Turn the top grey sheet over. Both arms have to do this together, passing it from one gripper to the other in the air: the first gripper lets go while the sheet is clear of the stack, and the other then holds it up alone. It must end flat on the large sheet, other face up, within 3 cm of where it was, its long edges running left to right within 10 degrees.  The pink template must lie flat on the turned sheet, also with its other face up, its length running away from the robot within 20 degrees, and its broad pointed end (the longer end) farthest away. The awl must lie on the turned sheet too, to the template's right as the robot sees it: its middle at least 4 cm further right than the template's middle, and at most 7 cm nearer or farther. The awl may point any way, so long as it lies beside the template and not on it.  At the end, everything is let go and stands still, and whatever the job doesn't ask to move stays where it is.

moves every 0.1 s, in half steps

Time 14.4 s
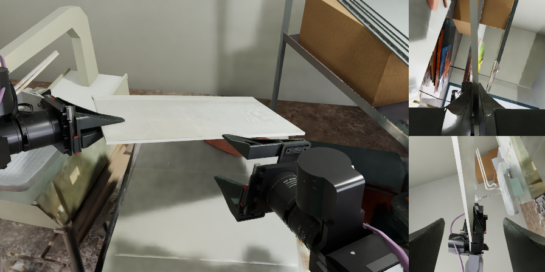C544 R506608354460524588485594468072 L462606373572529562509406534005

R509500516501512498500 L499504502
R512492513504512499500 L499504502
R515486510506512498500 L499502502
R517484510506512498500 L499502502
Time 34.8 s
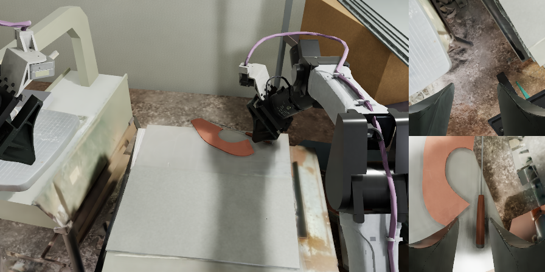C544 R528652412439572533549502587036 L425610360536585539574499433053

R514522511499506498500
R507526504
R505528503
R506528500
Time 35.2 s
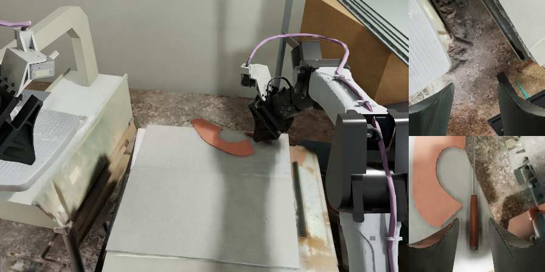C544 R529653414439572534550500587036 L425610360536585539574499433053

R505532494
R505534490495502497500
R505534488493502498500
R505528488495502497464
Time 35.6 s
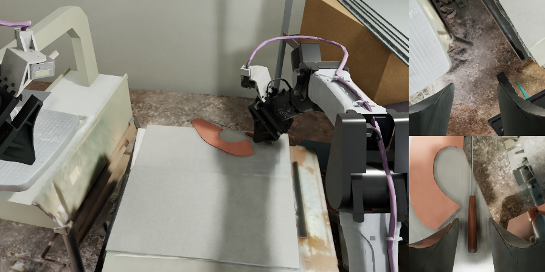C544 R529654414439571535550500587026 L425610360536585539574499433053

R505524490495502497464
R505524490495502497485
R505522490495502497490
R505522488495502497490
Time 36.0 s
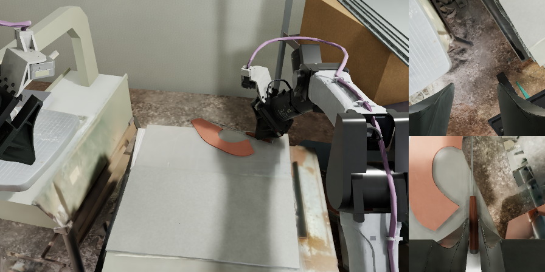C544 R529655415439571535550500587011 L425610360536585539574499433053

R505522488494502495490
R505506488494500495490
R504490491493500496490
R502454491494502495490
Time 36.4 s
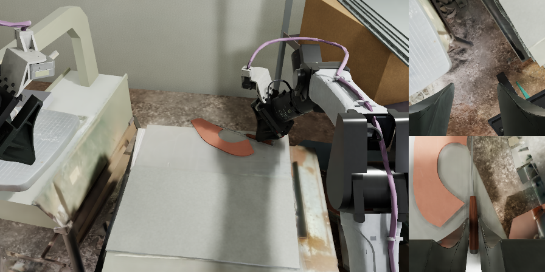C544 R529654412440573532550504586011 L425610360536585539574499433053

R499420504
R496402487508506498490
R494398464512512499490
R494420431508514500490
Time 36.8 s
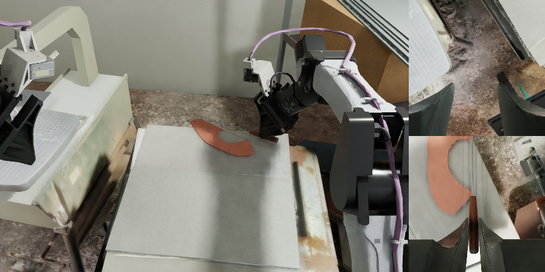C544 R530648408442575533554505584011 L425610360536585539574499433053

R494420421510514499490
R490430415510512499490
R488450437506508500490
R488464437506508500490
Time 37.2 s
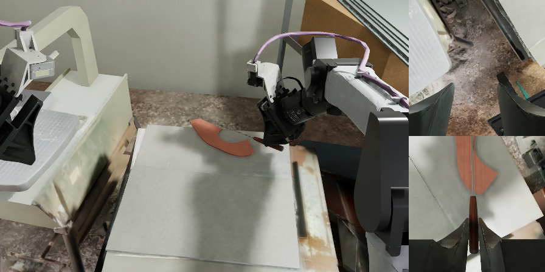C544 R530642396445574538559503580011 L425610360536585539574499433053

R488472431506508500490
R489472412504510499490
R488462439508506500490
R489464441510506499490
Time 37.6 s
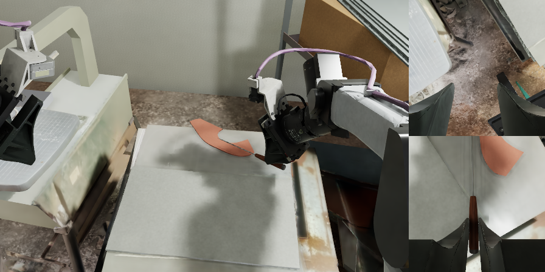C544 R530642384446575539563504578011 L425610360536585539574499433053

R491476434510506499490
R490484415506508498490
R491478440506506500490
R491480442508508500490
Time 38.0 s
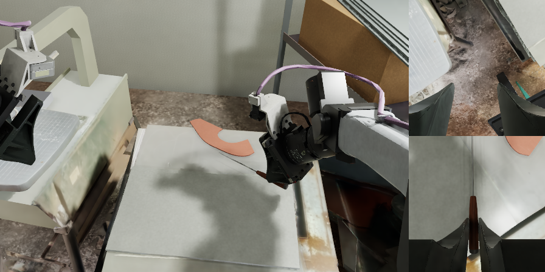C544 R529642372448574542566503575011 L425610360536585539574499433053

R494490435508508500490
R492498417506510498490
R491488442506506500490
R493498446506508500490
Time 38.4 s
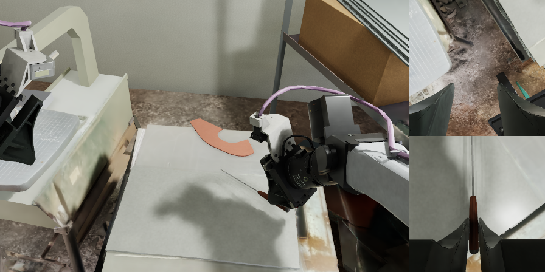C544 R529644361450574545569503572011 L425610360536585539574499433053

R494510443506510500490
R494520431504512499490
R495522447506510498490
R496528466506510498490
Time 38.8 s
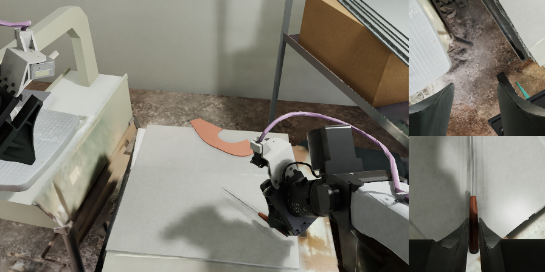C544 R528650351453574548573502569011 L425610360536585539574499433053

R499528482504506499490
R499522490
R499508496
R499506496
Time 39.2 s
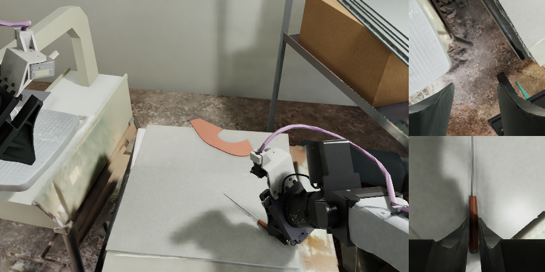C544 R528653350453573550574501567011 L425610360536585539574499433053

R498504494501502498526
R498504494501502498526
R498502494502500499521
hold
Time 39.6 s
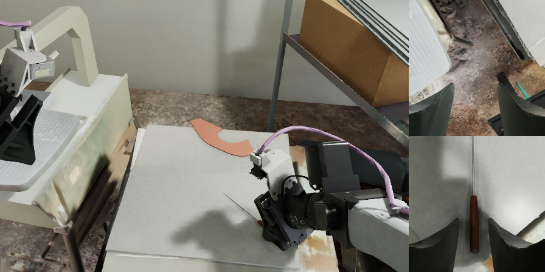C544 R528654350454573550574501567035 L425610360536585539574499433053

hold
R499500496
R499500496
R499490496
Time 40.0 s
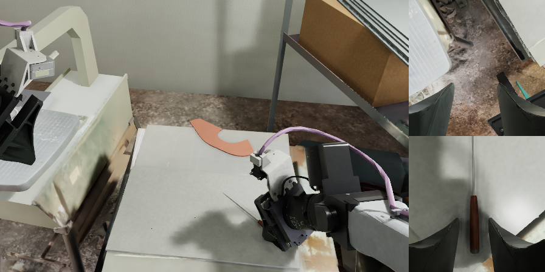C544 R528654350454573550574501567036 L425610360536585539574499433053

R499480496
R495456512499496498500
R490432530504494499500
R482422568508490500500
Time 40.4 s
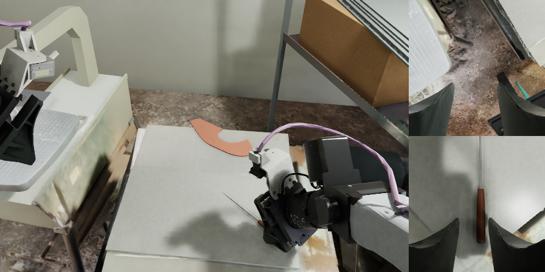C544 R527650348454576546574503568036 L425610360536585539574499433053

R473426593513488500500
R472444591508488500500
R469456588506486500509
R467460595506488500509
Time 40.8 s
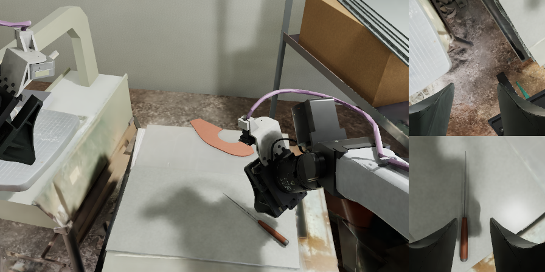C544 R524644361453576545571502570041 L425610360536585539574499433053

R463464596507488502505
R463468596507488502505
R463472596507488502505
R463474596507488502500
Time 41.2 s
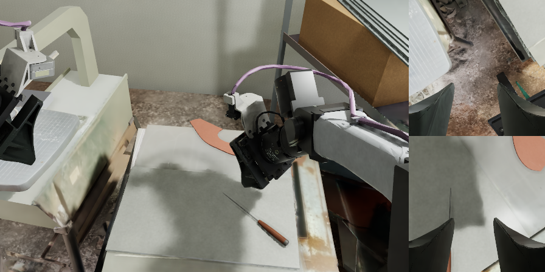C544 R519643375452577543568502573048 L425610360536585539574499433053

R461478597507486502505
R461480597507486502505
R461484597507486504500
R461490595506486505500
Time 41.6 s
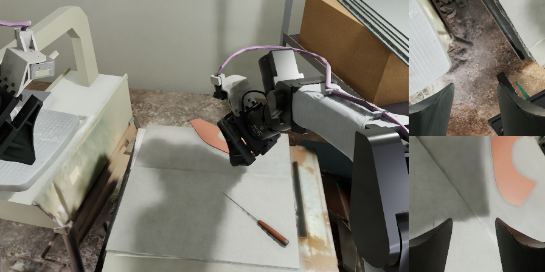C544 R515643389451577541565501576052 L425610360536585539574499433053

R460496593506486505500
R461500586506486505500
R470496561506488505500
R473500551506488505500
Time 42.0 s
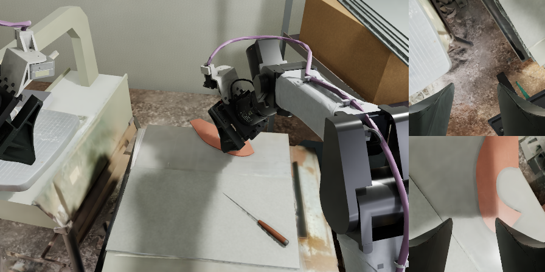C544 R511645400450578538563502578052 L425610360536585539574499433053

R476502547507488504500
R476508547507488504500
R478512538503490503500
R480508533503490503500
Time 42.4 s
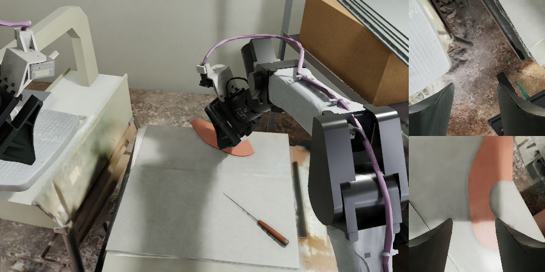C544 R509648405449578537561501579052 L425610360536585539574499433053

R482502530506492505500
R483496526506492505500
R484498523506492505500
R483502522506492505500
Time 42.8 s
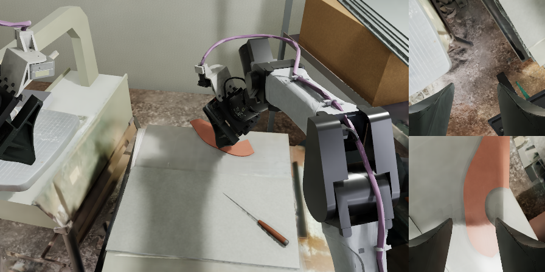C544 R509650407449578537560501580052 L425610360536585539574499433053

R485506519504492505500
R485506521504492505500
R485498521506494505500
R487494518506494505500
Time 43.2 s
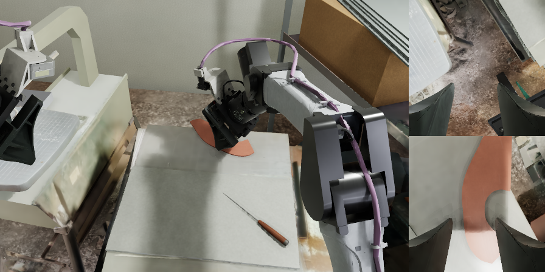C544 R508652408449578536559502580052 L425610360536585539574499433053

R488490516506494505500
R488490516506494505500
R488490516506494505500
R488490516506494505500
R490494509504496505500
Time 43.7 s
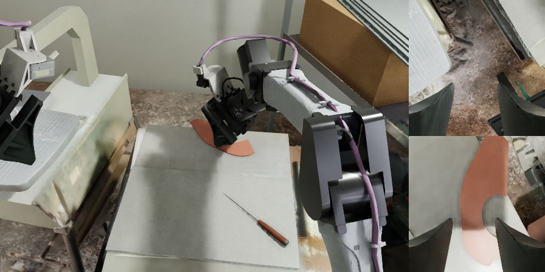C544 R507651409447577537558501581052 L425610360536585539574499433053

R493498504
R497500503
R499500502
hold
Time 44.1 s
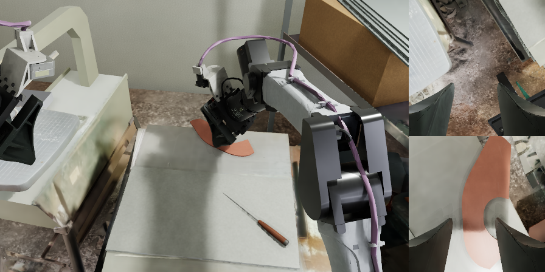C544 R507651409446576536557502582052 L425610360536585539574499433053

R501498504
hold
hold
R500502500502498499500
R499506498
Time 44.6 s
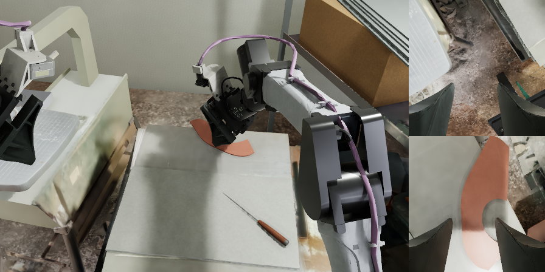C544 R506651410446575537557501582052 L425610360536585539574499433053

R498516494
R499524488498496499500
R499534482493496498500
R500540479491496498500
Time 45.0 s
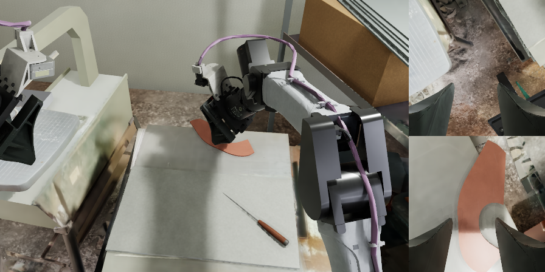C544 R506651411445574539556498583052 L425610360536585539574499433053

R501542481491498498500
R501546481491500498500
R502548479491500498500
R502548479489500497500
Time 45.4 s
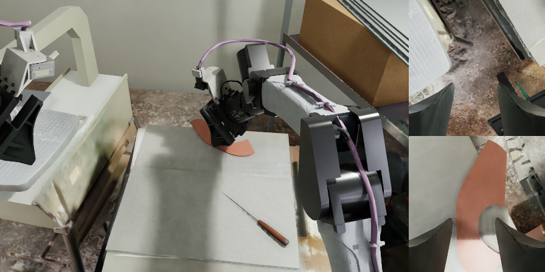C544 R506653412445573539556498583052 L425610360536585539574499433053

R502540479489500497500
R503532480491500498500
R503528480491500498465
R503528480491500498465
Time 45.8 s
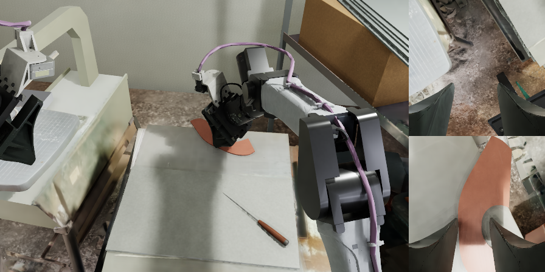C544 R506655411445574539556498583033 L425610360536585539574499433053

R503526480491500498480
R503526480491500498490
R503526480491500498490
R503524480491500498490
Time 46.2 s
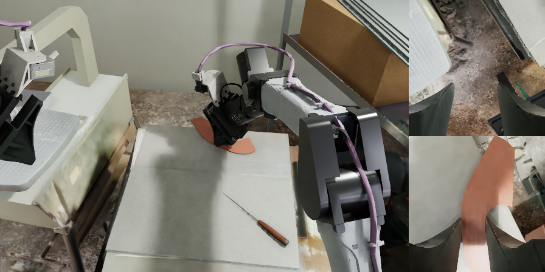C544 R506655411445574539556498583029 L425610360536585539574499433053

R501510481491500498490 L502500501498498492500
R499494484491500498490 L505500503494496487500
R497466484490502501490 L514500504490490474508
R495438491490504507490 L521502506486486465508
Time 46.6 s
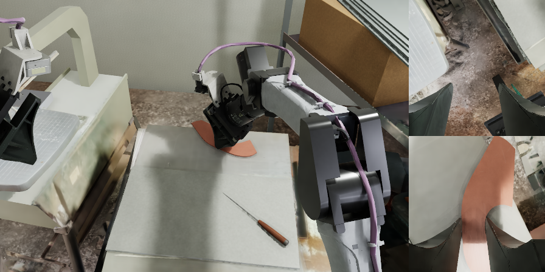C544 R506654408445576534555503583029 L426610360540583539576493435058

R494426500489510520490 L532506511483482457508
R492422507490516530490 L543506512482482451505
R496432495482520539490 L553508516481482449507
R504436484477522542490 L561512516477480448505
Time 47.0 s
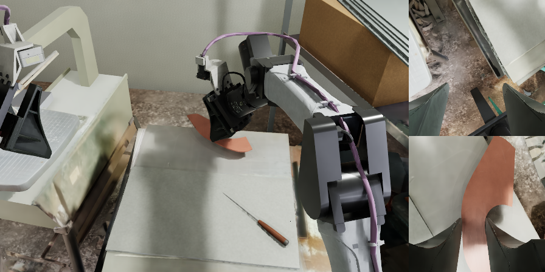C544 R503647407439572532558513581029 L430610362552576539578477442066

R508428479475524545490 L568516518474480447507
R508422469475524545490 L573516516472480446505
R503410460478524546490 L584516515472482446507
R502396456480524545490 L591516513469482444505
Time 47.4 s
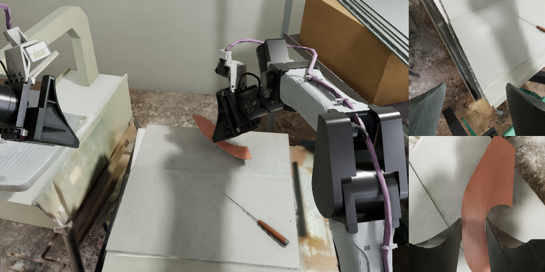C544 R505644403428563530562539568029 L441612369566562542575453452075

R502392449479524548490 L595516510465480445507
R505400446476524547490 L593514506463480446505
R506410442474524547490 L593512506463480446507
R506416442472522546490 L593510504462480447505
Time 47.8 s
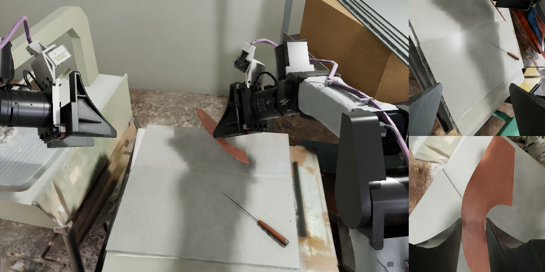C544 R505635397420549534559558556029 L455615375576547545564433462084

R505418438470522546490 L592510502460480447505
R507418438470522546490 L590512503458480448500
R507422438470522546490 L587516504456480448500
R507426438468522547490 L584524509454480449500
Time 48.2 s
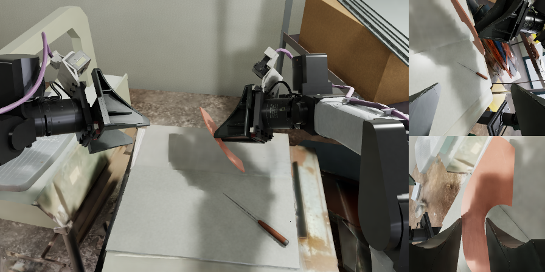C544 R505629389414535538549576543029 L470614377584526548545416468086

R505432440465522545490 L577536515451478452500
R506438442463522546490 L573544521447476455500
R506442448463522544490 L565542523450474456500
R506448455462520542490 L555538524455474461500
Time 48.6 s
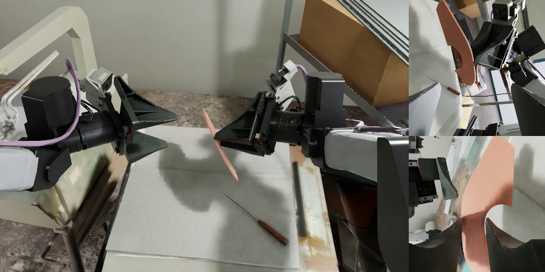C544 R505623381412520543535589529029 L483616379586511550523404482086

R505456467468516534490 L536534523460478470500
R507460475471516529490 L528532523466480475500
R506462479476514526490 L525526522473482479500
R508462483481514522490 L526528517478484481500
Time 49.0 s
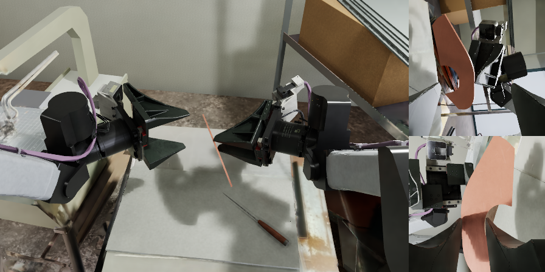C544 R504622377412514546523596515029 L489617381584505555510401493086

R507464490485514519490 L522530517479486485500
R508466493488514516490 L517530516482486489500
R507466494487518520490 L515528514485488490500
R504464493485520527490 L516526512485488492500
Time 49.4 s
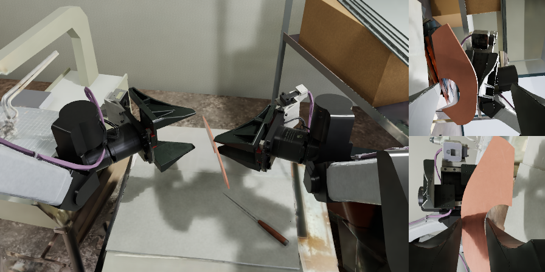C544 R504620375413508548514599509029 L492618382582501558503400498086

R505468496483522526490 L512526513486490494500
R504472501480520525490 L507524510489492497500
R503472503483518522490 L503522510491492498500
R504472505488516516490 L502520508494494500500
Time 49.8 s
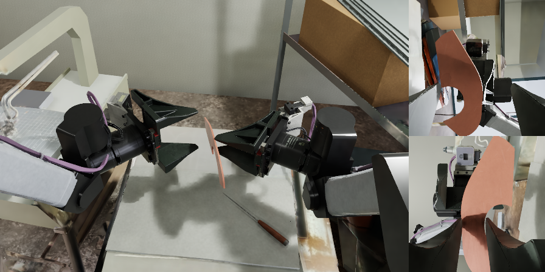C544 R504619374415503553504600500029 L493618382581501559500400501086

R504478505493512510490 L502522508494494502500
R506478507498510507490 L502524506494496502500
R506476505501510504490 L501520504494496502500
R506480505501510502490 L501510502
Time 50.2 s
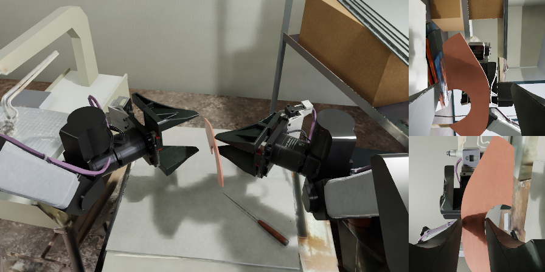C544 R504619374416503554501600497029 L493621383580502561501400503086

R506480505502510501490
R503480503502506501490
R502486501
R501494502
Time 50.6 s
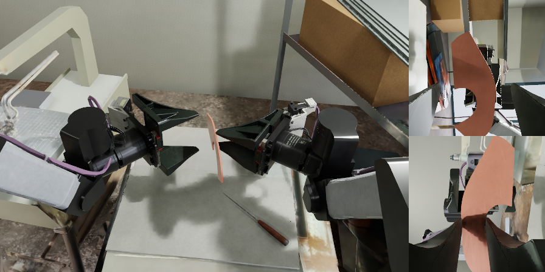C544 R505616375418502557500600498029 L493621383579503561501400503086

hold
hold
hold
hold
L508502500501500498500
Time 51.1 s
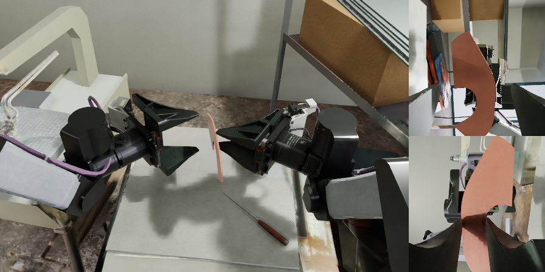C544 R505617375418502557500600497029 L493621383579503561501400504086

L516502499
L525504501503500495500
L526500503502500493500
L524494505504500493500
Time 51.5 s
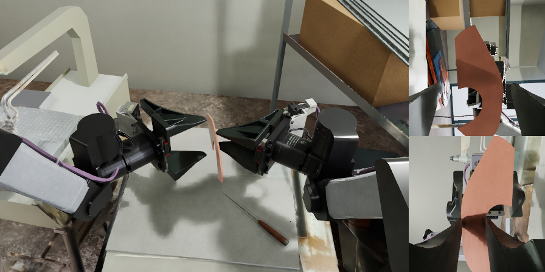C544 R505617375418502557500600497029 L497624382580502560499400504086

L521490508504498493500
L520484511506498492500
L518480513506498492500
L521478515506498492500
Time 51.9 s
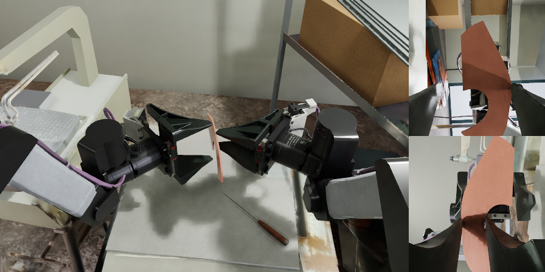C544 R505617375418502558500600497029 L500625381580501560498400505086

L519474515508498491500
L518474511508498493500
R499496496 L515474508507500496500
R496496495 L513474509507502496500
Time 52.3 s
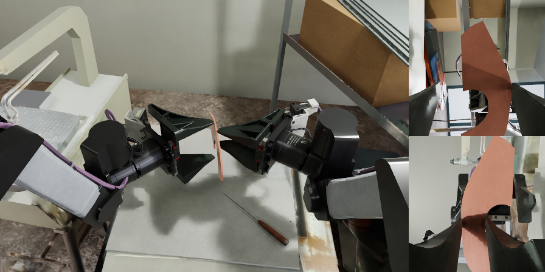C544 R505617376419502559500600497029 L500625382579500561496400504086

R496498495 L512474507507502496500
R496498495 L512474507507502496500
R496498495 L512474507507502496500
R496498495 L510478505507502496500
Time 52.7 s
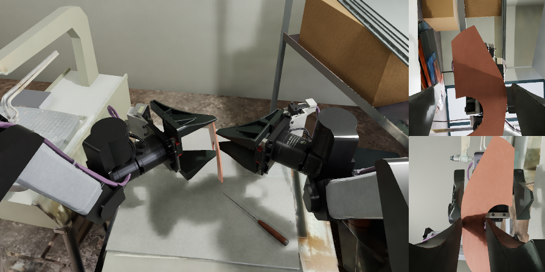C544 R504616374417502556500600497029 L502623383580497560495400502086

L501492504
R504498507 L497500503
R507498508502506499490 L497500503
R505498509502506499490 L497498503
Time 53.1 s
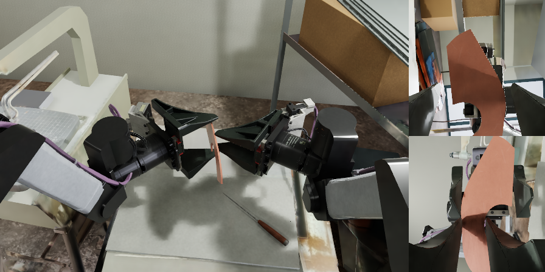C544 R504616374417502555500600497029 L502622383580497560494400502086

R504498507 L497498503
R504498507 L497500503
R504500507 L497500503
R504500505
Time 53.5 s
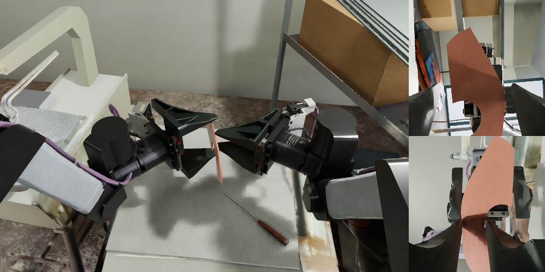C544 R504616374417502556500600497028 L502622383580496560494400501086

R503500503
hold
hold
hold
